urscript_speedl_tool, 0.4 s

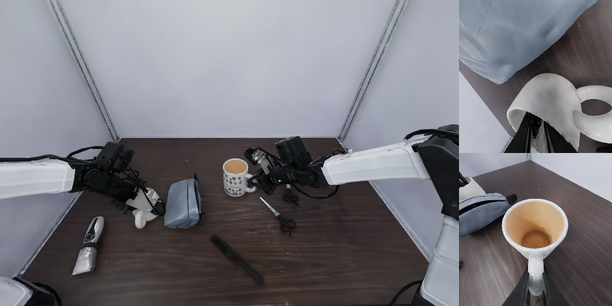R 77 494 460, -66 63 42, 55 2 83, 11. L -272 515 396, 21 89 39, -43 45 -78, 14. Camera 578, 0 63 78, 100 0 0

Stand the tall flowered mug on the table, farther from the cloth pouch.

speedl(in_tool([-0.021, -0.001, 0.013, 0.00, -0.03, 0.01]), a=5) # right
rq_move(255) # right
speedl(in_tool([0.000, 0.000, 0.000, 0.00, 0.00, 0.00]), a=5) # left
rq_move(255) # left
